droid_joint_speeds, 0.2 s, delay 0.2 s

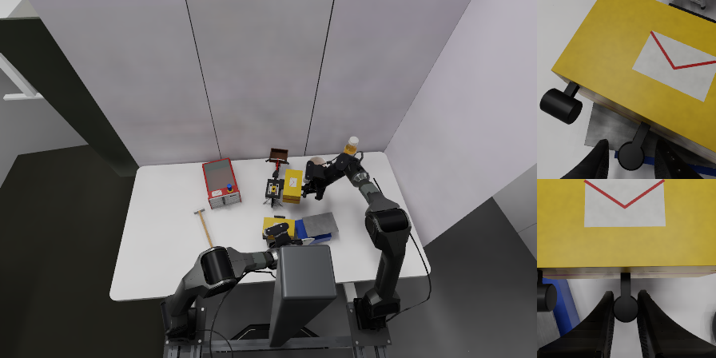R joints 9 118 -93 31 63 -84, 426 -142 150, 9 52 -85, 98 -18 0, 16. L joints -72 120 -77 40 58 -112, 238 -18 72, 50 16 -85, 30 -95 -1, 31. Camera -127 34 1072, 55 -3 -84, -5 -100 0

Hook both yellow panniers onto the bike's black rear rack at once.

[0.00, 0.00, 0.00, 0.00, 0.00, 0.00, 1.00, -0.01, -0.01, 0.02, 0.02, -0.02, -0.04, 1.00]
